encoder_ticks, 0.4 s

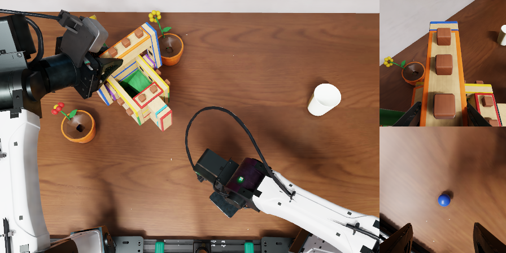R joints 56 80 50 -58 0 9, 133 -68 89, 2 3 -100, 72 -69 0, 50. L joints 9 83 91 -57 48 39, 361 185 362, 57 -65 -51, -75 -67 1, 31. Camera 24 31 901, 34 0 -94, 0 -100 0
2688,2962,2615,1391,2052,2147,50,2155,2992,3085,1397,2598,2488,31

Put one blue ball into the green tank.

2685,2986,2593,1402,2051,2144,50,2155,2992,3085,1396,2598,2488,0
